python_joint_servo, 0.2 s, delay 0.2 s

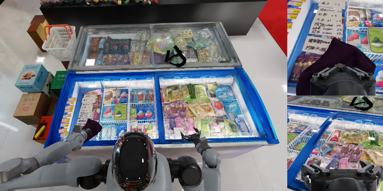R joints -120 72 72 135 20 -32 -38, 306 -345 363, 80 21 -57, 27 -96 2, 102. L joints 25 9 58 -122 -101 6 -28, 372 425 262, 58 5 -82, 10 -99 1, 0. Camera -85 -31 1480, 53 0 -85, -3 -100 -2
right.servo_j([-2.098, 1.259, 1.253, 2.359, 0.346, -0.553, -0.659])
right.gripper.move(0.102)
left.servo_j([0.439, 0.164, 1.019, -2.123, -1.758, 0.098, -0.490])
left.gripper.move(0.000)

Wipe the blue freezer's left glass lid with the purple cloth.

left.servo_j([0.574, 0.208, 0.918, -2.025, -1.816, 0.073, -0.405])
